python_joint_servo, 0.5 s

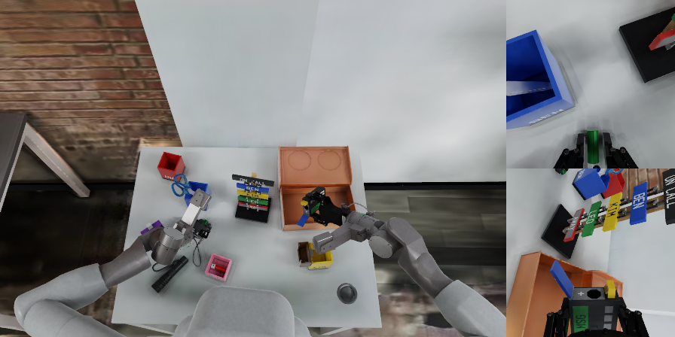R joints 66 86 -87 -116 2 -13 18, 427 -189 154, 53 65 -54, 60 15 78, 56. L joints -41 58 71 -119 -87 40 38, 409 146 13, 49 -28 -82, -49 -87 0, 22. Camera 15 -21 1214, 45 1 -89, 2 -100 0
right.servo_j([1.143, 1.496, -1.521, -2.023, 0.027, -0.222, 0.313])
right.gripper.move(0.056)
left.servo_j([-0.720, 1.013, 1.240, -2.078, -1.524, 0.696, 0.665])
left.gripper.move(0.022)

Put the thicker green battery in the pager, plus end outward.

right.gripper.move(0.015)
left.servo_j([-0.604, 1.140, 1.291, -2.144, -1.275, 0.413, 0.543])
left.gripper.move(0.021)
